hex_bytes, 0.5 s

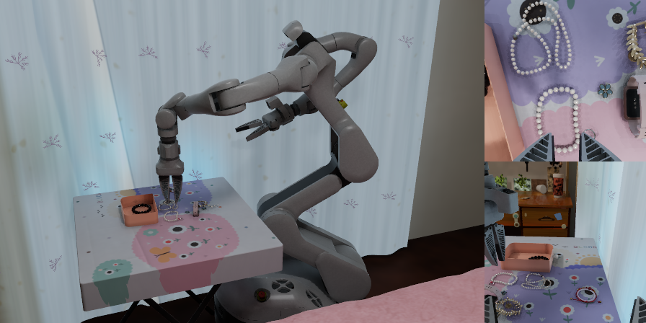R 3 600 1988, -88 34 -32, -35 -2 94, 119. L -266 764 1672, 0 100 7, 100 0 2, 22. Base. Camera 844, 0 34 94, 100 0 0

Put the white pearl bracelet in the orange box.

8057FF8038008008000247E286C8238027C488FCE5800800800
